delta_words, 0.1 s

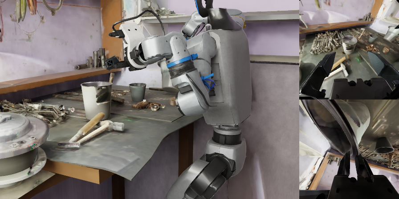R 86 117 1371, -47 80 38, -34 24 -91, 11. L -77 82 862, -53 27 81, 83 -7 56, 82. Camera 272, 0 21 98, 100 1 0

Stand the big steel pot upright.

R left 1 near 1 tipaway 0 close 6 L right 0 tipaway 0 open 1
